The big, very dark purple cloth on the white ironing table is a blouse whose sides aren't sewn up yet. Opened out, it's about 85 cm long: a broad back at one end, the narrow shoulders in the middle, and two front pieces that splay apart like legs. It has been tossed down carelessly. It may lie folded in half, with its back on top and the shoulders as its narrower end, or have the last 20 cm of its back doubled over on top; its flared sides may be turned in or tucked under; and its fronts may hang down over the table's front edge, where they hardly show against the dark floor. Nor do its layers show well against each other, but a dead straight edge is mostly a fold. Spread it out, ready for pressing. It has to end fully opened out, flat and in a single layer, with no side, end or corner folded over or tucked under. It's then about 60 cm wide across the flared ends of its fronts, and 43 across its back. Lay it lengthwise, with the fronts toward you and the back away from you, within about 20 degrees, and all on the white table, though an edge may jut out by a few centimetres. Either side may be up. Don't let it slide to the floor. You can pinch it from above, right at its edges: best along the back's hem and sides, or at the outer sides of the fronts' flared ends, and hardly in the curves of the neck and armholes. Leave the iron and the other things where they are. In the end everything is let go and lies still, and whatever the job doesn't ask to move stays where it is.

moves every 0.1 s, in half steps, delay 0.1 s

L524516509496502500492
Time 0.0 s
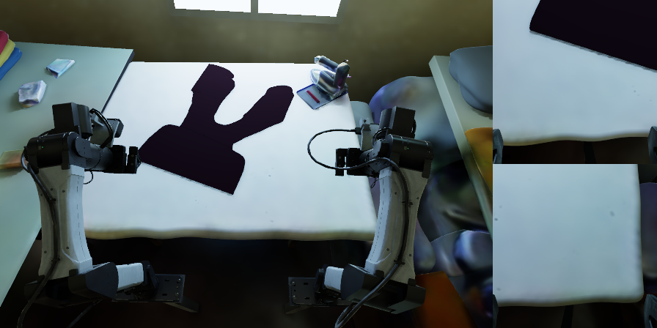C559 R574658344502589545600500495098 L415656348501588548600503493098

L547530519494504502492
L565544528490506501500
L566552532490504501492
L562552536490500501492
L560550533492498502500
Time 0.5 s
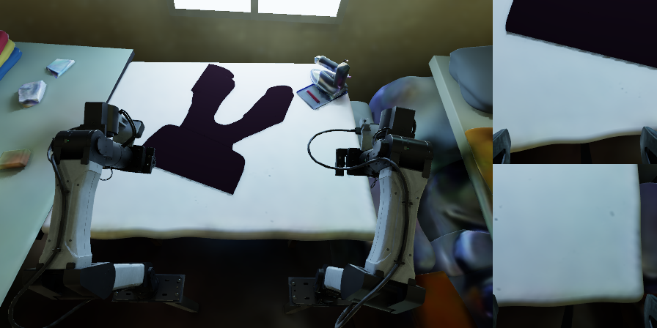C559 R574658344502589545600500495098 L426663351504590543599503485086

L562548536494498502492
L562550534492496502492
L562550534492498502500
L562550534492498502492
L562552532492498502492
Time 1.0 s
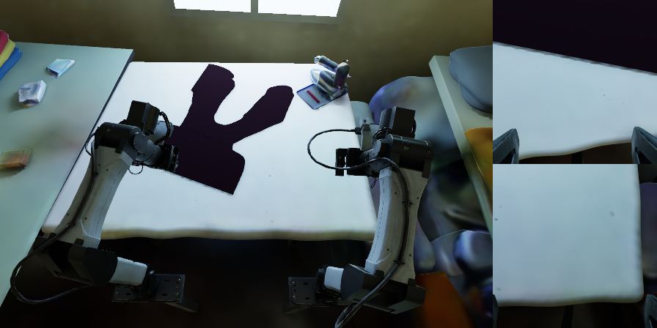C559 R574658344502589545600500495098 L440672357504593537598503480075

L562552532492500502495
L562554532492500502492
L562554532492500502492
L564550532492500502495
L566546532492502502492
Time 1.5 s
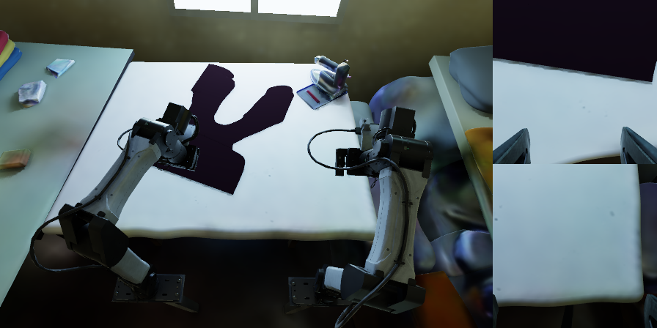C559 R574658344502589545600500495098 L454684363504595529597503476061

L566540534494502502492
L566540534494502502495
L566542532494502502492
L566546530494502502492
L565548528492504502495
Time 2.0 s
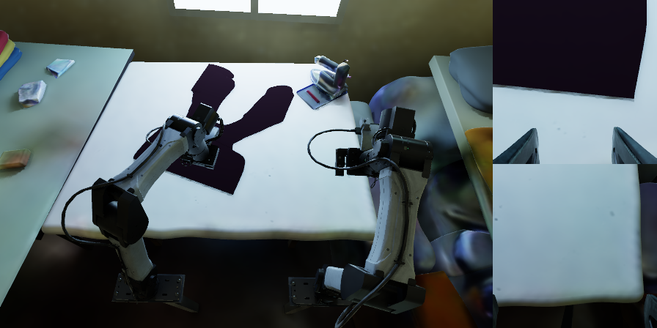C559 R574658344502589545600500495098 L468694369504597523596502472048

L565550528492504502500
L565552528490504501500
L565554526490504501500
L565556522488504501500
L561560516486504501500
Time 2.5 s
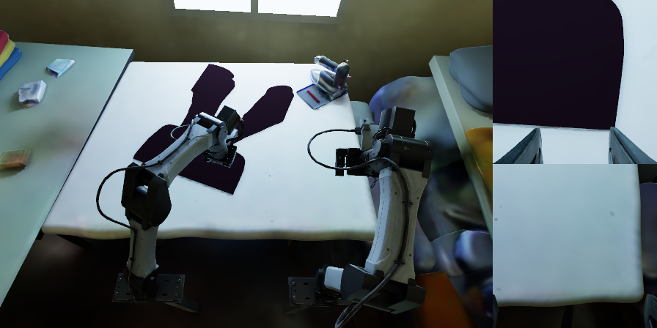C559 R574658344502589545600500495098 L481705376504598519594503467046

L553558511486504501500
L536544500488502501500
L526540494488502503500
L520536493488502503500
L520536495488502503500
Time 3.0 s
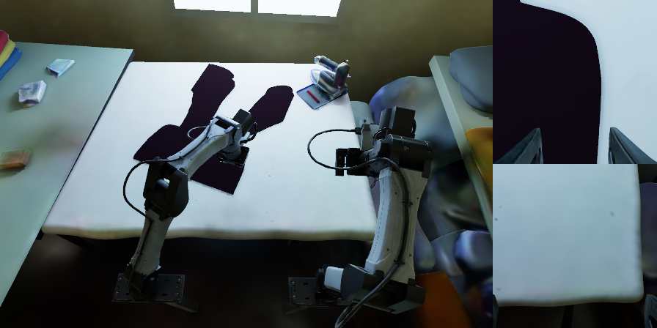C559 R574658344502589545600500495098 L490714381504599516593502464046

L517538491488502503500
L511534487488502503500
L509528486488502503500
L511524489490502501500
L511524489490502501500
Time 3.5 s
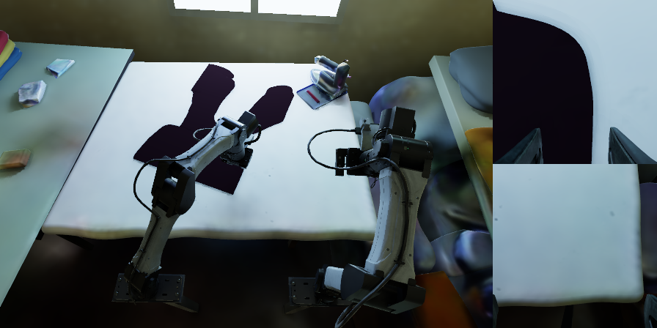C559 R574658344502589545600500495098 L493719382504599514593501463046

L509526486490502503500
L511524489490502503500
L507520486492502504500
L503514484492502504500
L499512482492502504500
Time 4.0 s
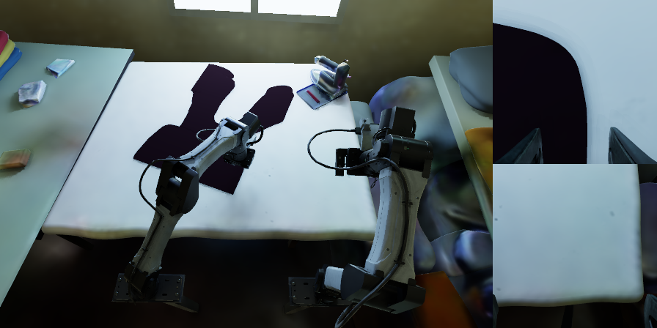C559 R574658344502589545600500495098 L495722383505599513593501462046

L497512484492502504500
L497512484492502504500
L497512484492500504500
L497512484492500504500
L499510486492500502500
L498508492
hold
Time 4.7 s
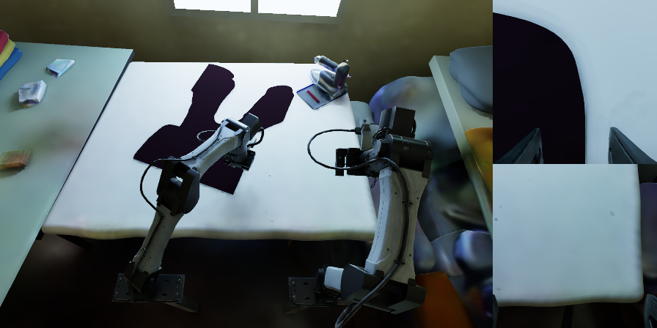C559 R574658344502589545600500495098 L495723381503600509592501462046

hold
L502494504
L502494504
L500496504
hold
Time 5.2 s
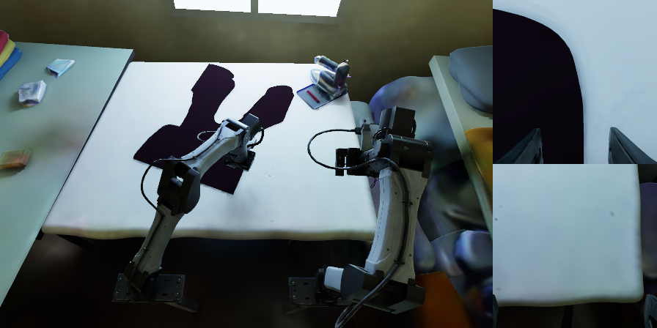C559 R574658344502589545600500495098 L495723381504600508592500462046

hold
L502504500
L506510498
L508514498
L510520497
L512522497
L508526494
L504530496
L502534496
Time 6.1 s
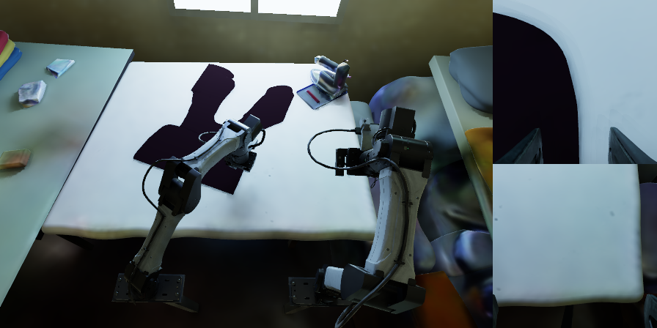C559 R574658344502589545600500495098 L496725380504600509592500461046

L502532498
L502526498
L502526498
L502528498
L502532496
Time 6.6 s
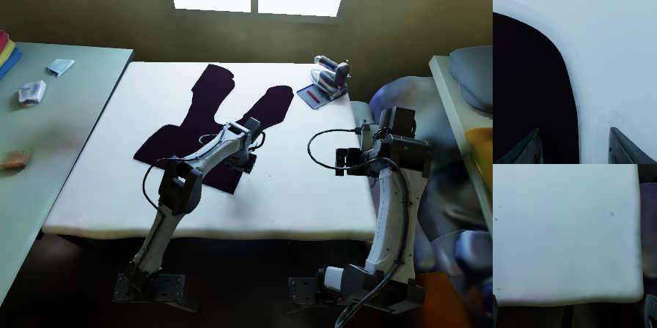C559 R574658344502589545600500495098 L496728380504600509592500461046

L500534496
L500534496
L502534496
L502536496
L500540496
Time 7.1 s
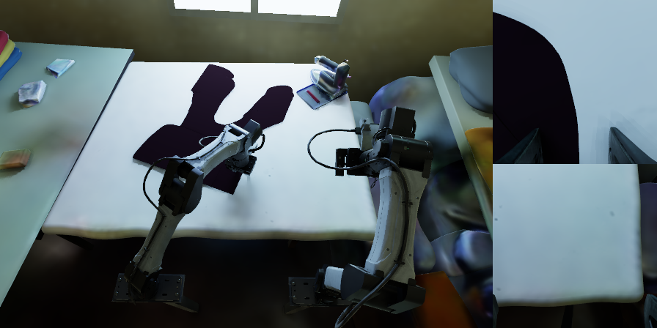C559 R574658344502589545600500495098 L496730380504600508592500462046

L500500500
L500500500
hold
L500506498
L498510498
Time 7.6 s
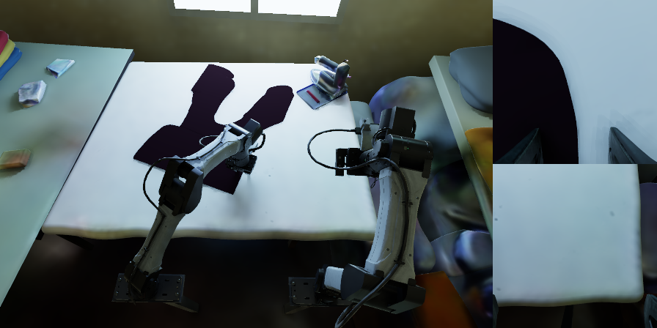C559 R574658344502589545600500495098 L496730381504599509592500462046

L498512498
L498510498500500500460
L498510498500500500460
L498510498500500500475
L498510496498500500493
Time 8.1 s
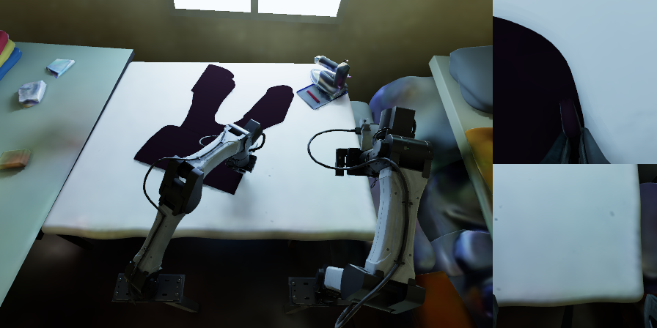C559 R574658344502589545600500495098 L496730381504599509592500462009

L498508496498500500493
L498508496498500500493
L484504469498506502493
L471498442498514502493
L462496428498518504493
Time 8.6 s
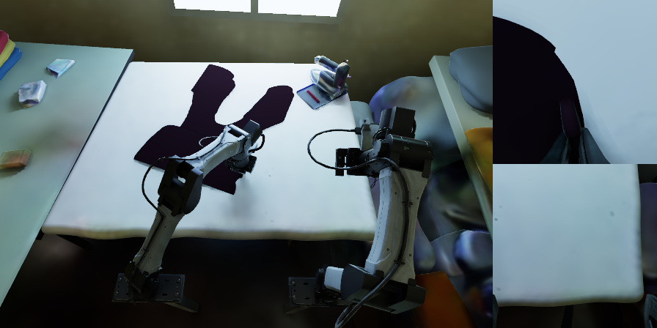C559 R574658344502589545600500495098 L496730380505599510592499461008

L456498421496524504493
L454498423498528504493
L452496425498530504493
L448496427498532504493
L444496429498536504493
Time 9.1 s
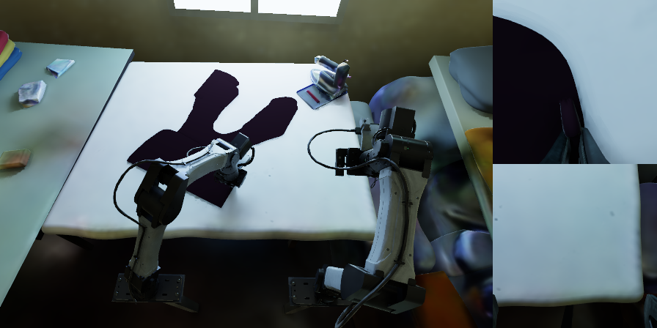C559 R574658344502589545600500495098 L487730366506599510587500451008

L444494433496534504493
L440494434496538502493
L434494436496540502493
L437492442496536502493
L433492446498538504493
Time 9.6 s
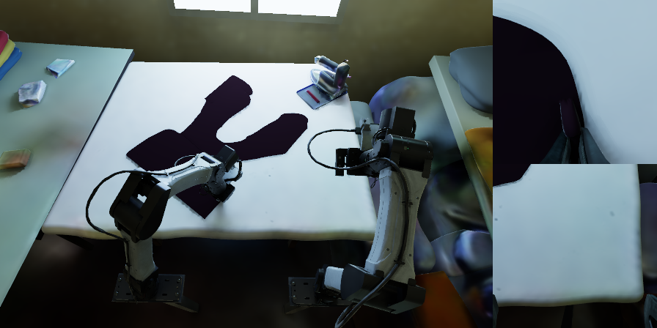C559 R574658344502589545600500495098 L476730353507599508576500435008

L429492448498540502493
L438492456498536502493
L432492460498538504493
L430492462498544502493
L444490467498536502493
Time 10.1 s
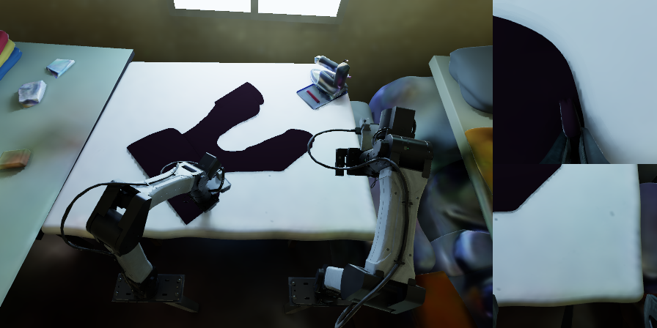C559 R574658344502589545600500495098 L464730345509599507562500422008

L438490468498540504493
L436490470500544504493
L422490469498550502493
L415490473498552502493
L421490481498556502493
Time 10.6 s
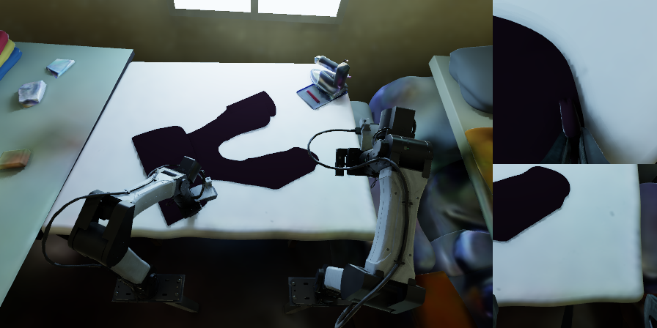C559 R574658344502589545600500495098 L451730340510599505545499411008

L427490486500558502493
L432490492500560502493
L436490498500560502493
L440490507498560502493
L443490515498560502493
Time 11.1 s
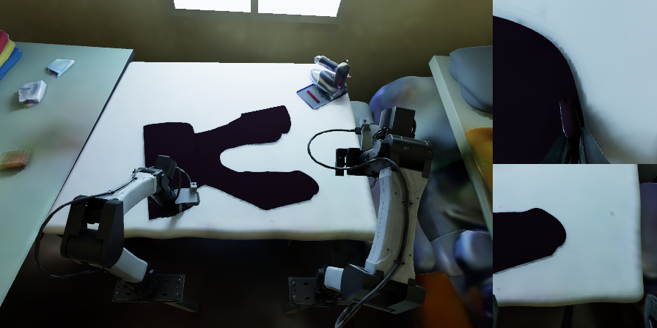C559 R574658344502589545600500495098 L437730340511599502519499402008

L452488525498558502493
L460490528500552502493
L466490526500546502493
L477490517502534502493
L481490517502530502493
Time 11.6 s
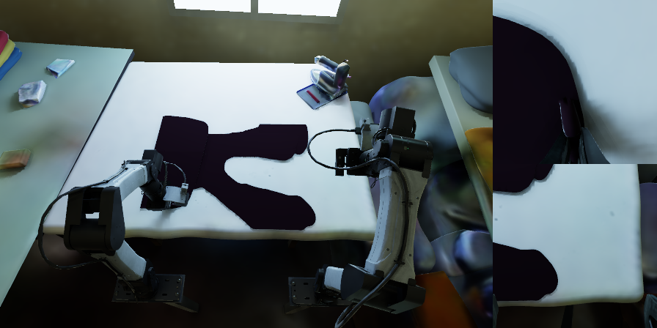C559 R574658344502589545600500495098 L429730345511599497493498400008

L485490517502526502493
L485488521500524502493
L485488521502522500493
L483490521502520500493
L483490521502520500493
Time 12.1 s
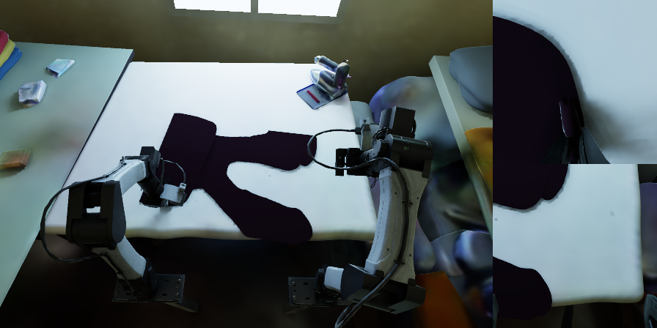C559 R574658344502589545600500495098 L426730347511599496481498402008

L487490519502518500493
L491490514502514502493
L493490510502510502493
L494488508502508502493
L494488508500506500493
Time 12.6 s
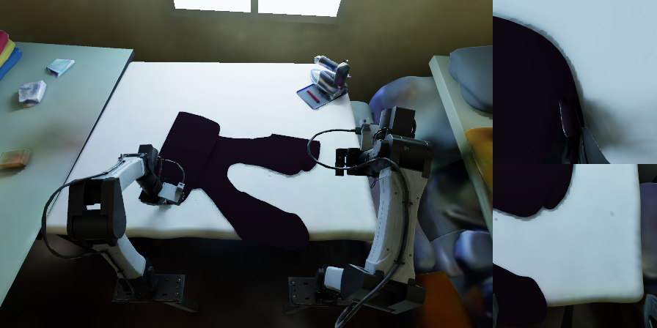C559 R574658344502589545600500495098 L425730349511599496476498403008

L494488508502506500493
L496490506
L498492500
L498494500
L498494498
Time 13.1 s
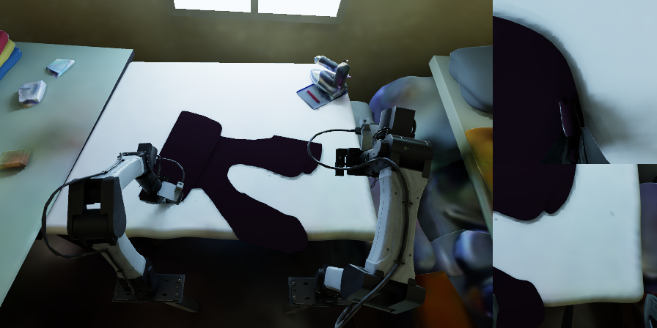C559 R574658344502589545600500495098 L424729350510599496473499404008

L500496498
L500496498
hold
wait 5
L500498502500500502517
L500498502500500502517
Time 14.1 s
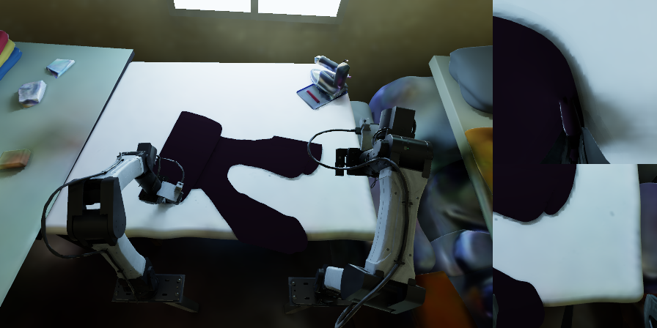C559 R574658344502589545600500495098 L424729350510599496473499404009

L500500502500500500514
hold
L502500504
L502500504
L502476502500500500508
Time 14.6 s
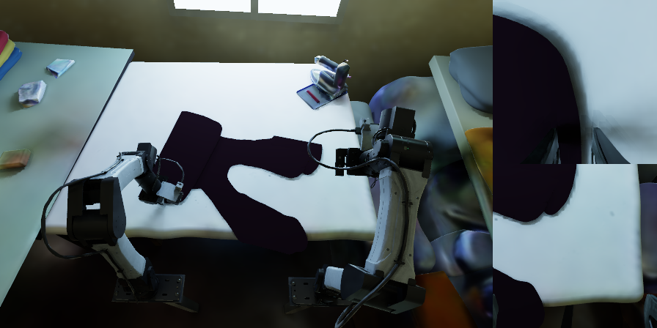C559 R574658344502589545600500495098 L424729350510599495473498404024

L502450502500500500508
L510438509504484494506
L517436513505470488500
L531452518505456482500
L543464526503450478500
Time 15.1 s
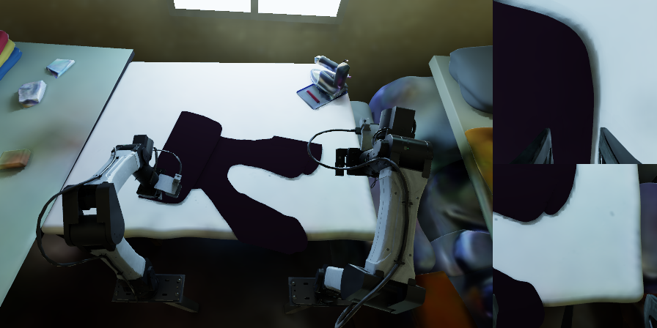C559 R574658344502589545600500495098 L425719353511599501479503402033

L550476535503446476500
L554478543505446474500
L557482551509446475505
L557486557511444475505
L558490563513444475505
